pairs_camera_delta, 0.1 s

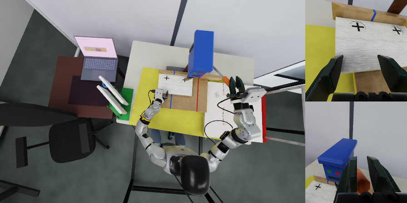R 351 -97 447, -8 -98 18, 99 -10 -7, 17. L 76 -79 766, 34 -73 60, 94 22 -27, 59. Camera 884, 0 -13 -99

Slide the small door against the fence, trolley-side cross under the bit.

R: position x=+0 y=+0 z=+0 rotation rx=+0.1 ry=+0.0 rz=+0.0 grip=-1 | L: position x=-23 y=-14 z=-7 rotation rx=+0.9 ry=+1.3 rz=-1.7 grip=+1
